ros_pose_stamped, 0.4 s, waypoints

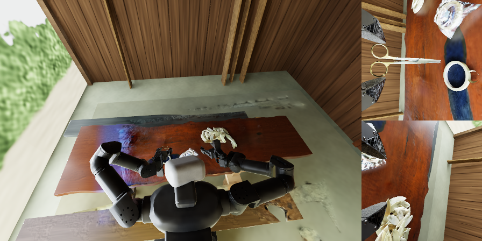R 481 -220 218, 80 25 -55, 29 -96 0, 79. L 473 110 231, 75 -18 -63, 15 98 -10, 63. Camera -124 19 1306, 63 -4 -78, -8 -100 -2
right_pose: {position: {x: 0.4805, y: -0.2196, z: 0.2180}, orientation: {x: -0.870, y: -0.128, z: -0.470, w: 0.072}}
right_gripper: {position: 0.0791}
left_pose: {position: {x: 0.4729, y: 0.1099, z: 0.2314}, orientation: {x: 0.049, y: 0.902, z: -0.078, w: 0.421}}
left_gripper: {position: 0.0633}

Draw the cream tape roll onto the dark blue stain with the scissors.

right_pose: {position: {x: 0.4805, y: -0.2196, z: 0.2179}, orientation: {x: -0.870, y: -0.129, z: -0.470, w: 0.072}}
right_gripper: {position: 0.0799}
left_pose: {position: {x: 0.4699, y: 0.1102, z: 0.2278}, orientation: {x: -0.347, y: 0.837, z: -0.250, w: 0.341}}
left_gripper: {position: 0.0228}
